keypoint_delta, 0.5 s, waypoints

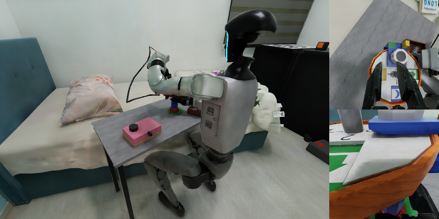R 55 380 821, -89 5 45, 45 0 89, 40. L 22 256 810, 43 68 59, 89 -18 -43, 23. Camera 563, 0 49 87, 100 0 0

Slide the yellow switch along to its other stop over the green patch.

R500500500518500535482500464 L555472533461538482470522483
